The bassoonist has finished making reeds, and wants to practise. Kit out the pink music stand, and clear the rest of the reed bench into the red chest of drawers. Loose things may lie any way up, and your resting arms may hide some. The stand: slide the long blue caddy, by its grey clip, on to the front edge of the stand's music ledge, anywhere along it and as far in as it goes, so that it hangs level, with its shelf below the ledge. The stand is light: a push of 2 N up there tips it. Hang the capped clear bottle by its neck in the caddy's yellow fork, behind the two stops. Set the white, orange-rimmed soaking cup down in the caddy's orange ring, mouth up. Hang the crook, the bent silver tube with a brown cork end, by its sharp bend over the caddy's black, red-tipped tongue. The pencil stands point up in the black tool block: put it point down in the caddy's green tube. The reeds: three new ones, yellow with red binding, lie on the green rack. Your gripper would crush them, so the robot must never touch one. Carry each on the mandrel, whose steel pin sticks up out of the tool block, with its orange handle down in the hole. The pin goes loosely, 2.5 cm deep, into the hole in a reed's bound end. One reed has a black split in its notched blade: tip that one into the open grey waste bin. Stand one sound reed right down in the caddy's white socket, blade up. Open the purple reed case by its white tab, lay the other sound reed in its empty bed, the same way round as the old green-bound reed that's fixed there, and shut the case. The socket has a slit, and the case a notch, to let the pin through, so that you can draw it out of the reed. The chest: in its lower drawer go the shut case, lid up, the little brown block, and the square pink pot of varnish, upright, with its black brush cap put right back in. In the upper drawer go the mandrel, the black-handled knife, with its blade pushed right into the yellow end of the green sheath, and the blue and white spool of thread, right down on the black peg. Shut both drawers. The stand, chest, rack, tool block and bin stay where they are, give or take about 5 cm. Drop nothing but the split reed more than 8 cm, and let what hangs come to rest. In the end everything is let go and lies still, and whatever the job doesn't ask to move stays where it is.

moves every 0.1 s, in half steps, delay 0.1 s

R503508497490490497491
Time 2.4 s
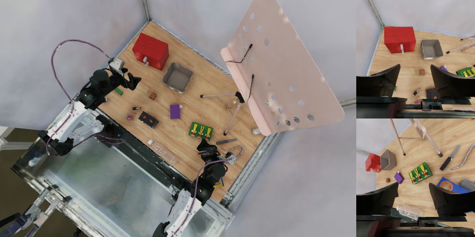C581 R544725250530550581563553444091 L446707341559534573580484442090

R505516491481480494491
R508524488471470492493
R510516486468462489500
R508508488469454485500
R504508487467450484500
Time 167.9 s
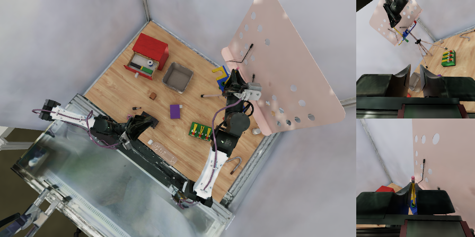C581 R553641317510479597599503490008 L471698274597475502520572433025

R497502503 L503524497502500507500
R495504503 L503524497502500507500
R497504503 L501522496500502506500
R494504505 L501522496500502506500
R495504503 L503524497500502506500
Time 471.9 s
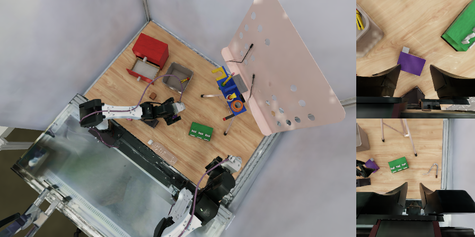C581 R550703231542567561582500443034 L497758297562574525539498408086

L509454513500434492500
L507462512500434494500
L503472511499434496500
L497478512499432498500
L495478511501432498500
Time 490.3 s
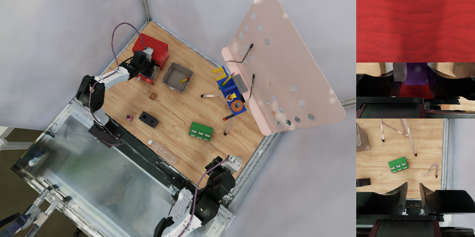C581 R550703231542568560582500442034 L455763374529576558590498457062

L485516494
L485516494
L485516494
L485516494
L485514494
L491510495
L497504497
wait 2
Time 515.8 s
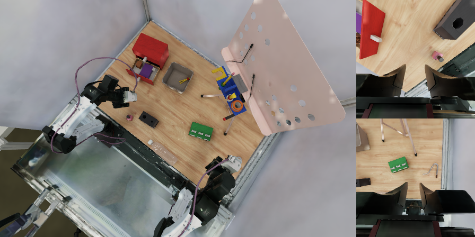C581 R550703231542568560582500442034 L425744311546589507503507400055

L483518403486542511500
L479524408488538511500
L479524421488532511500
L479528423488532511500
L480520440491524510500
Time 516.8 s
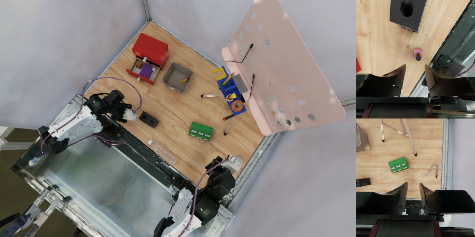C581 R550703231542568560582500442034 L424753293539591490475500403055

L500518487
L500518487
L499514489
L497508489
L495504490
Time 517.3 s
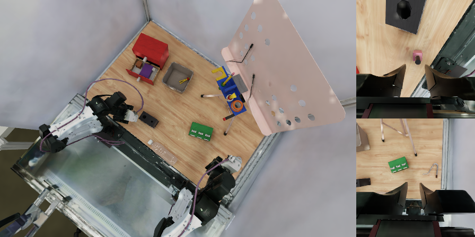C581 R550703231542568560582500442034 L425756292540591490474501403055

L493502490
L493502488
L491502487
L491502487
L491502489
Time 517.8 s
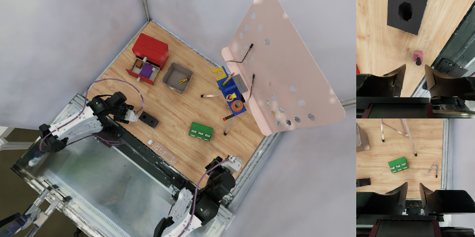C581 R550703231542568560582500442034 L425756292540591490474501403055

L491502487
L489502486
L491502487
L489502486
L489502486496502505500
L489502488
L489502486496502505500
L489502486496502505500
L489502488
L489502488496502505500
L489502486496502505500
L489502486496502505500
L489502488496502505500
L489502486496502505500
L489502486496502505500
L489502488
L489504486496502505500
L489502486496502505500
L494520484496504505500
L499532483496504505500
L503540482496504505500
L504526487
L507520492
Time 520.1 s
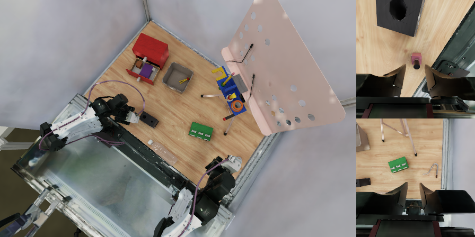C581 R550703231542568560582500442034 L426760291539591489473500404055

L504518493
L503520490
L501520490
L501516490
L501516490
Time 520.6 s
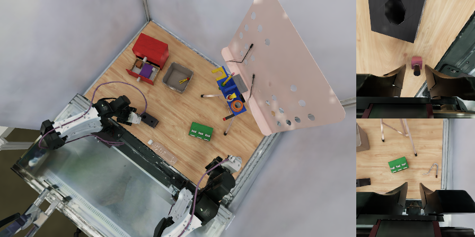C581 R550703231542568560582500442034 L427764291540591489473501404055

L501516490
L499512489
L496508491
L496504493
L492502491
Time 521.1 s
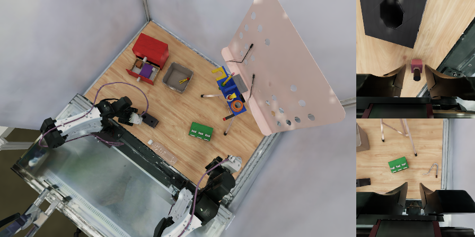C581 R550703231542568560582500442034 L429766290540591489473500404055

L492502491
L491502489
L491502489
L491502489
L491502489499504504500
L491502489499504504500
L490502491
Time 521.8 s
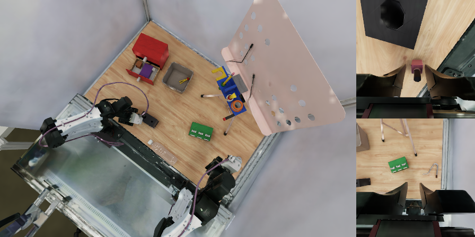C581 R550703231542568560582500442034 L429767290540591489473500404055

L490500493
L492500493
L492500493
L492500493
L492500493
L492500493
L492500493
L492500493
L492500493
L493502496
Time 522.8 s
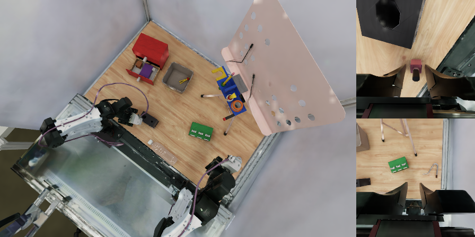C581 R550703231542568560582500442034 L428767290539591489472500404055

L497502497
hold
hold
hold
L498500499498500501460
L498500499498500501460
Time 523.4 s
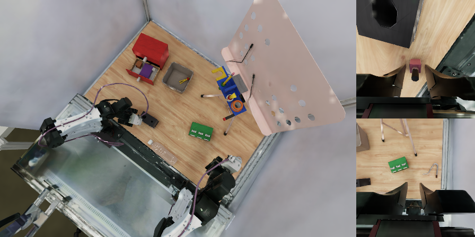C581 R550703231542568560582500442034 L428767289539592489472500404050

L498500499498500501460
L499500498498500501469
L499500498498500501469
L501500498498500501469
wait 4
L500472500
L500446500
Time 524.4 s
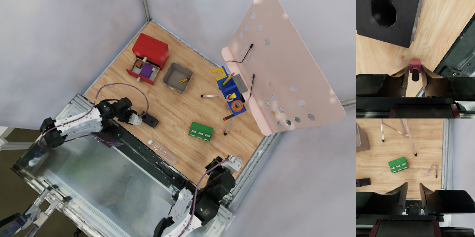C581 R550703231542568560582500442034 L428767289538592488472500404032

L510416515500490500490
L525396535503480497490
L534408556502464499490
L532428570501454502490
L519460556499462504490
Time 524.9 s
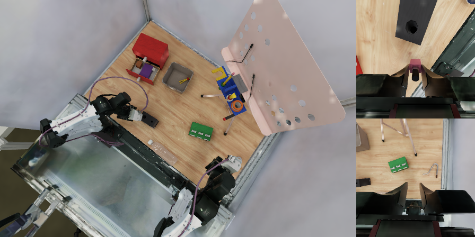C581 R550703231542568560582500442034 L432752295539592492482499402032

L519464562501460502490
L525458570504456499490
L527456564507462496490
L530456575507460496490
L528460581507456496490
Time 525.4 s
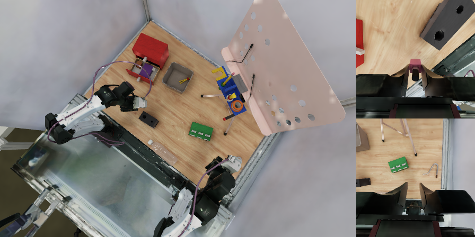C581 R550703231542568560582500442034 L435748304536593498503496400032

L526462574507462496490
L525462585507458496490
L524464588510456495490
L522466581510462495490
L520466589510460495490
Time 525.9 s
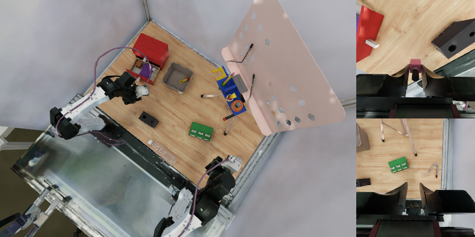C581 R550703231542568560582500442034 L438744316534594505526496403032

L520466595510458493490
L518468589510462493490
L516470596512458493490
L513470598512458495490
L512470593512462493490
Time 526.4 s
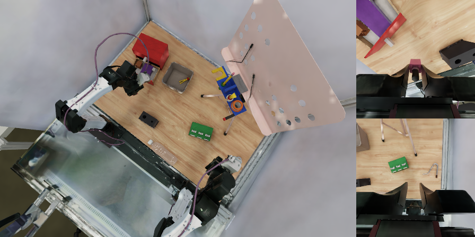C581 R550703231542568560582500442034 L440742330531594513548496412032

L508472602512458493490
L501474602512456493490
L503474595512460493490
L499476602514458494490
L494478605514458494490
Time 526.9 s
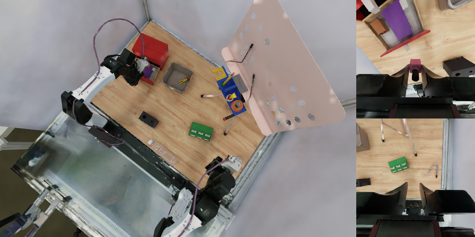C581 R550703231542568560582500442034 L440741344528594520565497424032

L496478599514462494490
L490480605516458494490
L486482606516458494490
L487482600516460494490
L483486599516462494490
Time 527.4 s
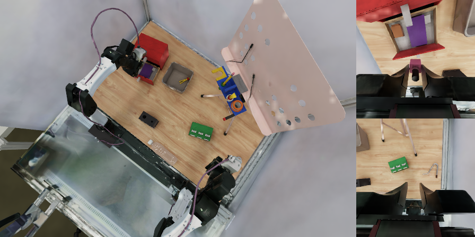C581 R550703231542568560582500442034 L438742358523594526580497440032

L485488587516466494490
L487488580516470494490
L489486574516474496490
L493482560516482496490
L496486549516488496490
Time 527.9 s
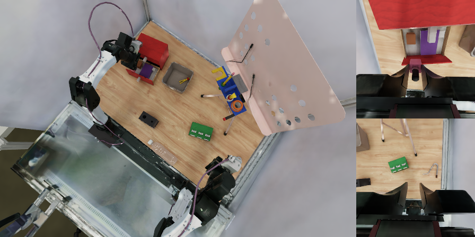C581 R550703231542568560582500442034 L435744368519594530589497454032

L499490539516490496490
L500496535516492496490
L499502533513492498490
L495508530511492499490
L493514525511494499490
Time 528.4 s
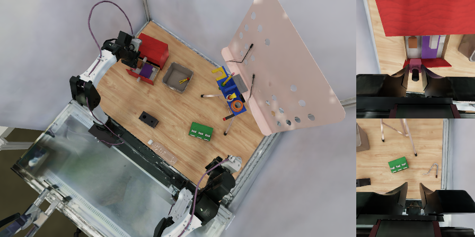C581 R550703231542568560582500442034 L436744371519593533590497456032

L493514525511494499490
L493508523508494500490
L495496526511494499490
L494492527511494499490
L494492527511494499490
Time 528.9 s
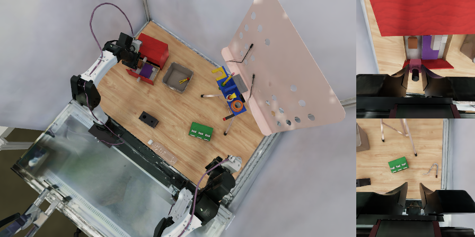C581 R550703231542568560582500442034 L436747371519593532590497456032

L495492526511494499490
L495492526511494499490
L495492526511494499490
L495492526511494499490
L495492526511494499490
L493494523509494498490
L496494515506496500490
L498496508
L501498504
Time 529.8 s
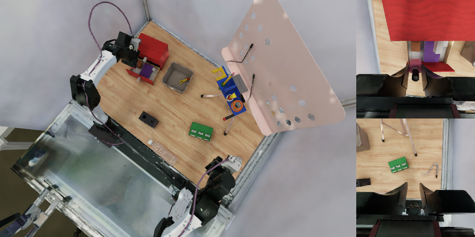C581 R550703231542568560582500442034 L435747374519591536591498458032

hold
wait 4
L502514501
L502530501
L501546498
L499558496
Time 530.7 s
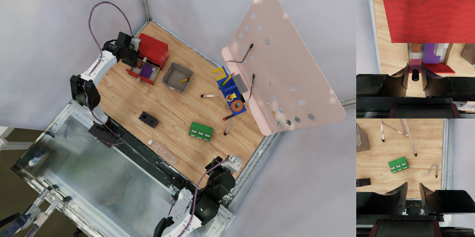C581 R550703231542568560582500442034 L435748374519591537591498458032

L501556498
L501550502
L503538503
L501532502
L502526501
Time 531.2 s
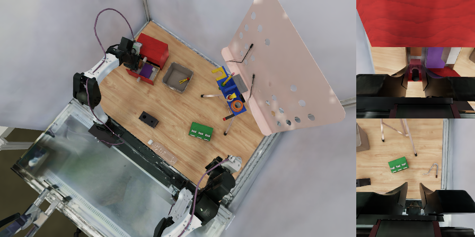C581 R550703231542568560582500442034 L435757374518591536591498458032

L501526498
L501526498
L499526496
L499526496
L499522496
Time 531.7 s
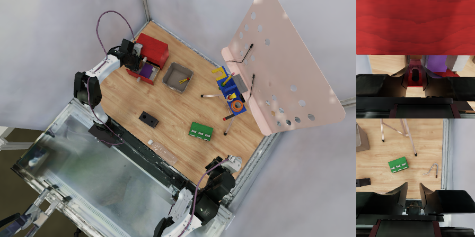C581 R550703231542568560582500442034 L435761374519591537591498458032

L499518496
L499512496
L498510493
L498508491
L498508491
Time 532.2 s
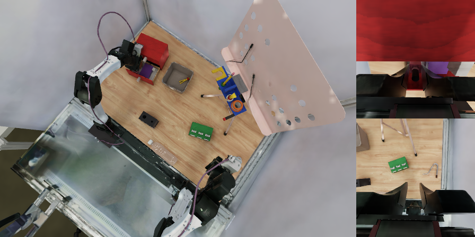C581 R550703231542568560582500442034 L435762375519591538591499458032

L498508491
L498508491
L498508491
L498508491
L498508491
L498508493
L499504496
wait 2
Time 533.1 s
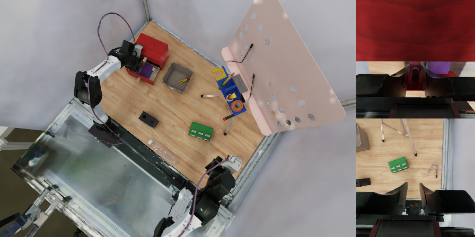C581 R550703231542568560582500442034 L435763374519591537591498458032

hold
L501500498500500500514
L501502498500500500509
L501500498500500500508
hold
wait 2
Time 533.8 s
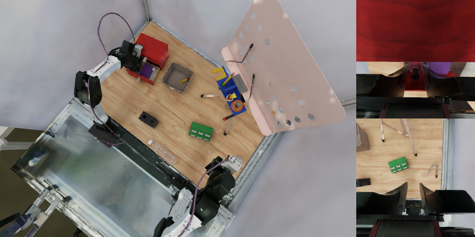C581 R550703231542568560582500442034 L435763374519591537591498458040

L496486491
L494470486
L489444474500500500506
L485418464500500500506
L484402454510500495505
L488400449519500491500
L492426441531500486500
L498456441539500482500
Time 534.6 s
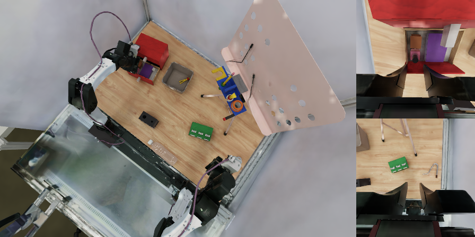C581 R550703231542568560582500442034 L432753368520589541591498459046

L506484443544500479500
L513498450544502479500
L523494471551502475500
L529480492560500472500
L530476496565500469500
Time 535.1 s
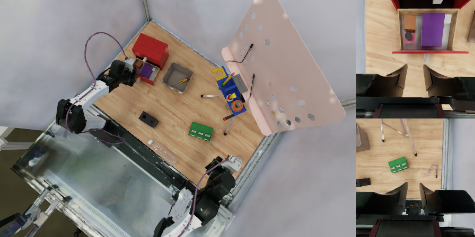C581 R550703231542568560582500442034 L430756353528577557591499458046

L532474499566498467500
L528464512553498474500
L528460517552498473500
L527454521549498475500
L525466507545498476500
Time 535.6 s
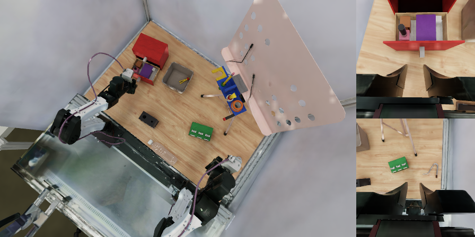C581 R550703231542568560582500442034 L432760347536555576590500457046

L521464506537498480500
L521458513535498479500
L519458514535498481500
L516466509532498482500
L516474503530500484500
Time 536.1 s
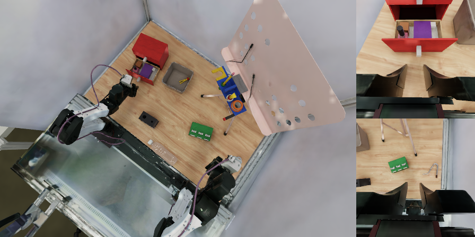C581 R550703231542568560582500442034 L434760346539542582590499457046

L516476503528500483500
L515470506525500486500
L515464513520500487500
L516458515518500489500
L513466512513500491500
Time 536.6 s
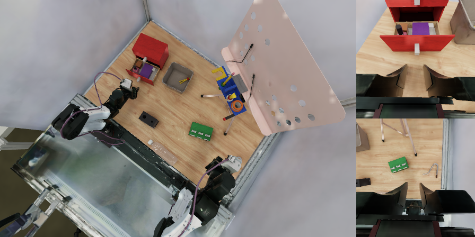C581 R550703231542568560582500442034 L434761344541533585590499457046

L510476509510500495500
L508480507508500494500
L508480507508500494500
L509482505507500496500
L509484505507500496500
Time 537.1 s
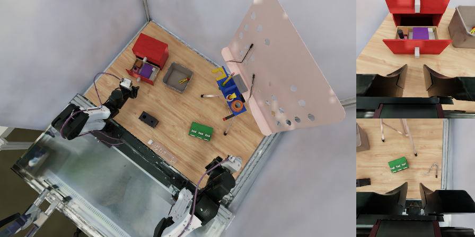C581 R550703231542568560582500442034 L435759345541530586591499458046

L509486505506502495500
L507486504506502495500
L507484504506502495500
L508484502506502495500
L510484503506502495500
L508484502506502495500
L507484504506502495500
L507484504506502495500
L507484504506502495500
L508484502506502495500
L508484502505502497500
L508486502505502497500
L507486504505502497500
L507486504505502497500
L507486504505502497500
L508486502505502497500
L507486504505502497500
L514490517505502497500
L521494529505502497500
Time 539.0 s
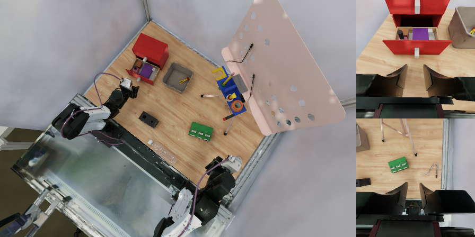C581 R550703231542568560582500442034 L435759345541530586591499458046

L527496537
L529484538508502494500
L529466542513500491500
L526466539513500491500
L524472538510500493500
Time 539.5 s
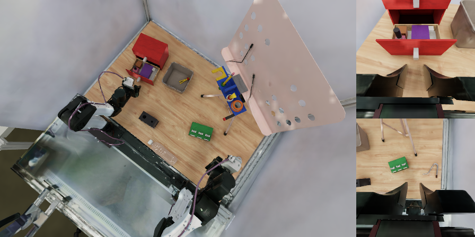C581 R550703231542568560582500442034 L437763348540532586591500458046

L522476538508502494500
L520476533508502494500
L517476534508502494500
L520480533508502494500
L517480528507502496500
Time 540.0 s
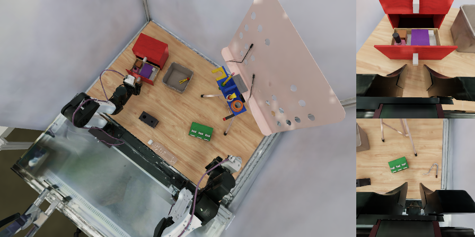C581 R550703231542568560582500442034 L439762351540531586591499458046

L515478525507502496500
L513474520508502494500
L513474520508502494500
L513476520507502496500
L513476520507502496500
